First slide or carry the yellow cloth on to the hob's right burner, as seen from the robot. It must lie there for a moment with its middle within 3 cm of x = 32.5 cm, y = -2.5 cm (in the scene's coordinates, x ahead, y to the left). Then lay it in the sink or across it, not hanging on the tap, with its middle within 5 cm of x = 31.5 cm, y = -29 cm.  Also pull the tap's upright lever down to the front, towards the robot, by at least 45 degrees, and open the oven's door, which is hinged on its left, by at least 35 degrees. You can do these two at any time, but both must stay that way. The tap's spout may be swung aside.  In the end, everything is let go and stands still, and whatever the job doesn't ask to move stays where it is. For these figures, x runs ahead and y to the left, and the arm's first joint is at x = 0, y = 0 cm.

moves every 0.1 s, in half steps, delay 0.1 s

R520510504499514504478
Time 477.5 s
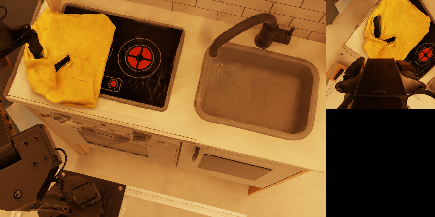C573 R439667326520598507415521452056

R542524505496528509478
R554530508497536512488
R560532507497538512500
R558532507497538512500
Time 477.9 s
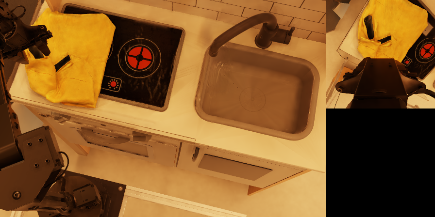C573 R445669328515599505408516465034

R558532507497538512500
R560534506497538512500
R560536506497538512500
R556544505498538510500
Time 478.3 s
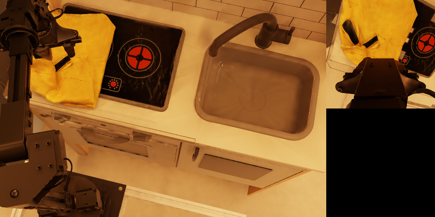C573 R455674330507600504401507488034

R551548503496536509500
R539540499494526507500
R529538498497518505500
R521538497499514504500
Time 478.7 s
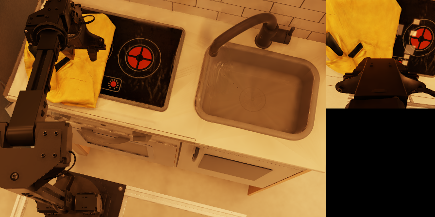C573 R463680333502600503400502506034

R518536494497512503500
R514530493497512503500
R512526494497510503500
R512524494497508503500
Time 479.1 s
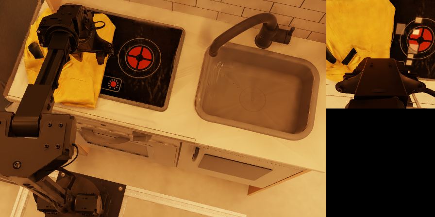C573 R466685333501600503401500512034

R510522494498508502500
R510522492498508502500
R510522494497508503500
R508518494497506503500
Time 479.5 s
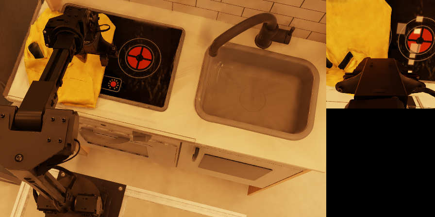C573 R467688334500600504401499516034

R506512493
R504508493
R502508492
R501508494
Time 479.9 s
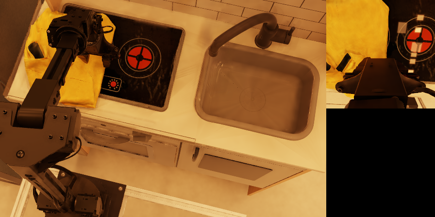C573 R468689333499600503402498518034

R501506496
R501504496
hold
hold
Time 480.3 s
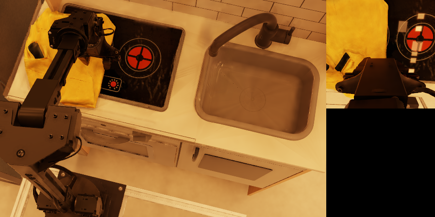C573 R468690333499600503402498519034

hold
R500512500
R500522500
R500524498
R500520498498502500500
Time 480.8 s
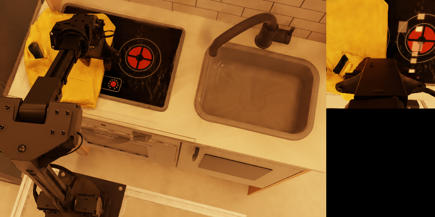C573 R468693333499600503402498519034

R500516498
R502514498
R500516498
R500520498
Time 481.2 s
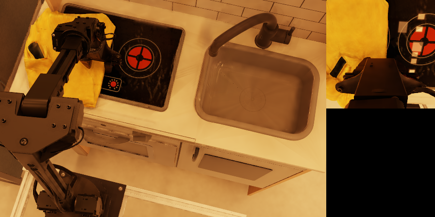C573 R468695333499600503402498519034

R501516496
R501512496498500500465
R501510496496500499465
R501510494496500499479
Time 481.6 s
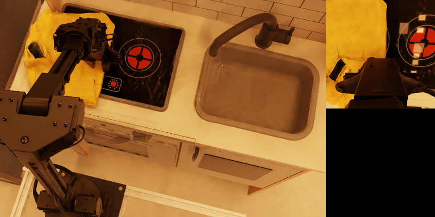C573 R469696334498600505402497521015

R497510493496500499491
R497508495496500499491
R497508497498500500491
R497506497
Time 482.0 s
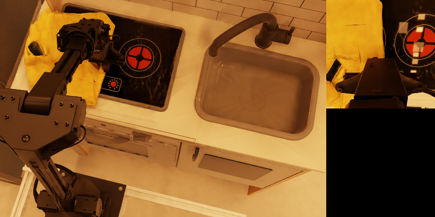C573 R470696334498600504402497521009

R498504498
R498504498
R498504498
R498504498
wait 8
R525474498
R550446497
R569456495498502500492
R585470505506506499492
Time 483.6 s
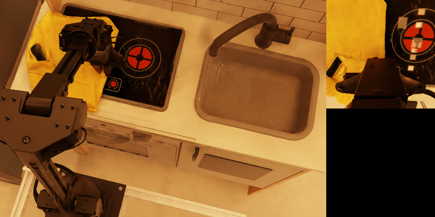C573 R473695331498600498402498518008

R585478507509506498492
R585480503506504499492
R584482503
R580486502
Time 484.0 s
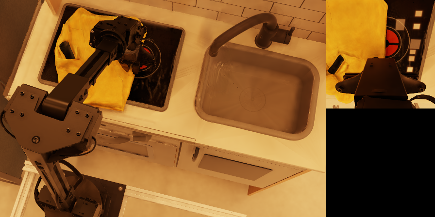C573 R487693331498600501402498520008

R555484500
R547482502
R544482504
R545482502505502497492
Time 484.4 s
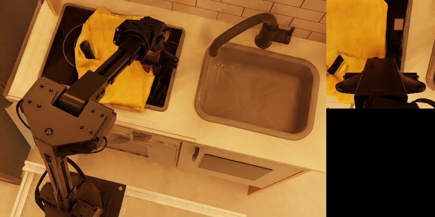C573 R497694331498600500402498522008

R539482501
R532480503
R528480502
R528480504
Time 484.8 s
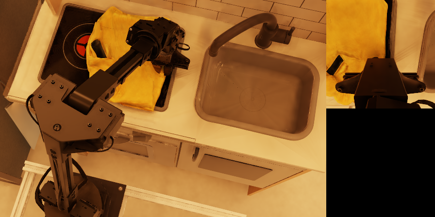C573 R502694331498600501403498524008

R526480504
R526480502
R526480504
R520480502503498497526
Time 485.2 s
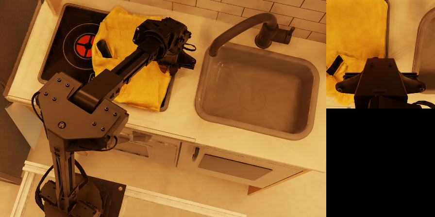C573 R505694331498600501403498524008

R514480503503498497526
R511478505504498499519
R512478503
R512478503
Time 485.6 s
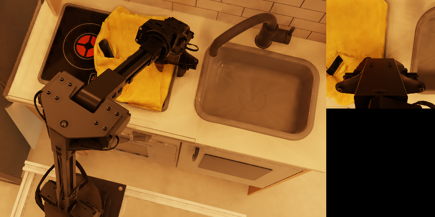C573 R505694331498600501403498524033

R512480503
R507484504
R504490501
R502492502
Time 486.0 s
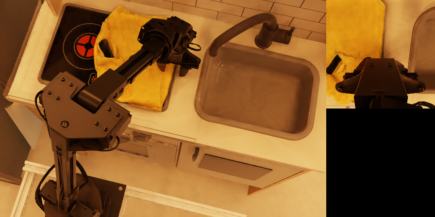C573 R506694331498600501403498523033

R502496500
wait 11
R494510501500502500500
R492516500500506500500
R492518500
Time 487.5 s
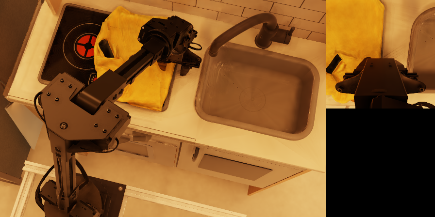C573 R507693331499600502403499523033

R490520500500504500500
R488520499500506500500
R490520500
R488522499498504500500
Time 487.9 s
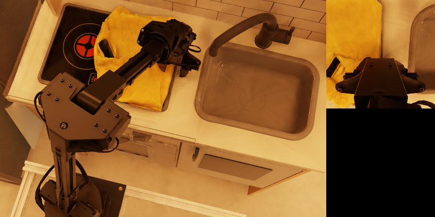C573 R507695331500600503404499527033

R490518500
R492516500500502500466
R492514500500502502466
R492512498498502502480
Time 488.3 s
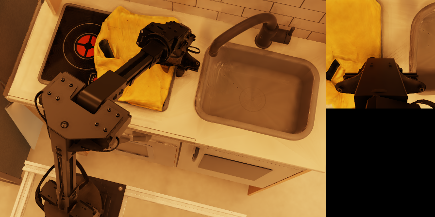C573 R507695331500600504404499529014

R494512499498500502492
R494512499498500502492
R494510499498502502492
R494510499
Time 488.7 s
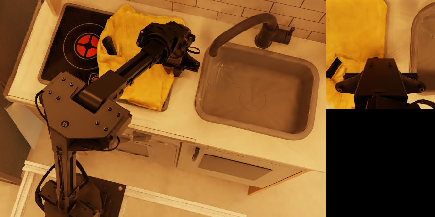C573 R507696331500600504404499530008

R496508499
R496506499
R496504499
R496504499
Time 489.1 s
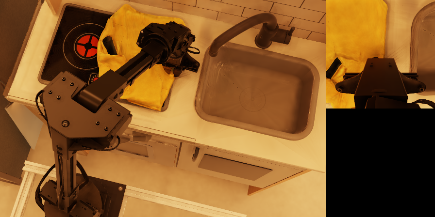C573 R507696331500600504405499530008

R498504500
R498504498
hold
R519470480500496500492
R539440462500494500492
R558446452500494498492
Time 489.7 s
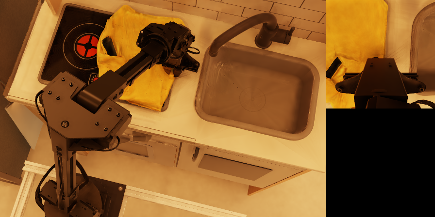C573 R506695330499600502404498527008

R575462458505498495492
R580472457505500497492
R558478470
R562480479503504497492
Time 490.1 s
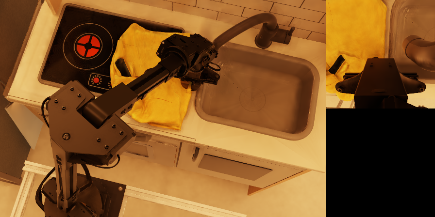C573 R516692321498600501402498522008

R574482482
R587484479503502497492
R566484480503504497492
R566484482503504497492
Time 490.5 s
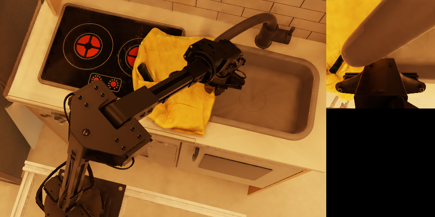C573 R528692319499600501402498521008

R576482482
R586484481503504497492
R564484482503504497492
R564484480503504497492
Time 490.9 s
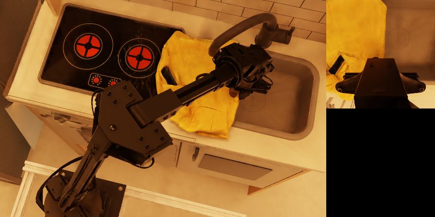C573 R540693317499600501402498522008

R574482480
R587484479503502495492
R565484478
R562492479
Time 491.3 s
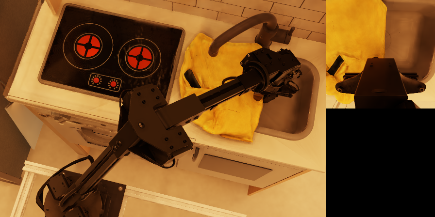C573 R552693315499600502402499522008

R569496485
R571500485
R553496483
R534502487
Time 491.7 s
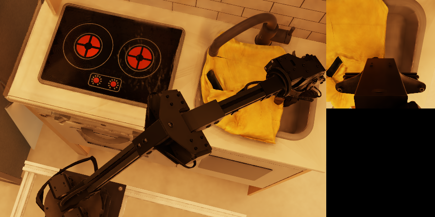C573 R562696314499600502402499522008

R522504493
R519504496
R519500498
R519494498
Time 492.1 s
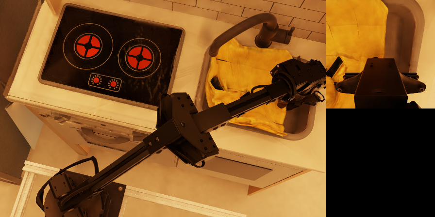C573 R564701314498600501403497523008

R519490498503500495492
R519490498503500495492
R521488499503500495492
R521488499504500493492
